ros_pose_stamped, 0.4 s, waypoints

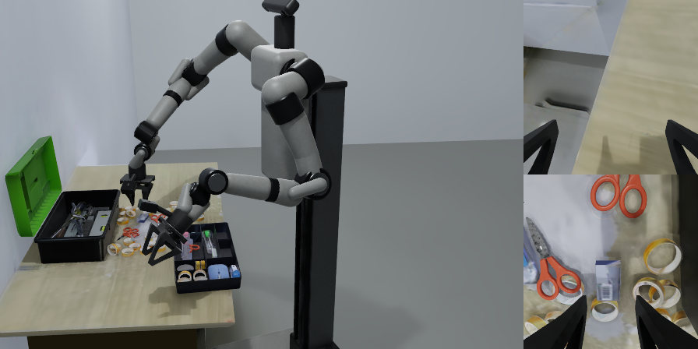R 437 -267 70, 2 -1 -100, 87 -49 2, 39. L 512 271 151, 74 10 -66, -2 -98 -18, 89. Base. Camera 750 1572 836, -36 -87 -34, -92 38 0
right_pose: {position: {x: 0.4370, y: -0.2674, z: 0.0705}, orientation: {x: 0.864, y: 0.503, z: 0.004, w: 0.009}}
right_gripper: {position: 0.0391}
left_pose: {position: {x: 0.5124, y: 0.2709, z: 0.1508}, orientation: {x: -0.911, y: 0.045, z: -0.403, w: 0.078}}
left_gripper: {position: 0.0891}
base: {forward: 0.0000, left: 0.0000, turn_left: 0.000}

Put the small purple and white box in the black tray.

right_pose: {position: {x: 0.4304, y: -0.2711, z: 0.0177}, orientation: {x: 0.869, y: 0.496, z: -0.004, w: -0.001}}
right_gripper: {position: 0.0395}
left_pose: {position: {x: 0.5122, y: 0.2710, z: 0.1509}, orientation: {x: -0.911, y: 0.046, z: -0.402, w: 0.077}}
base: {forward: -0.0002, left: -0.0001, turn_left: -0.001}
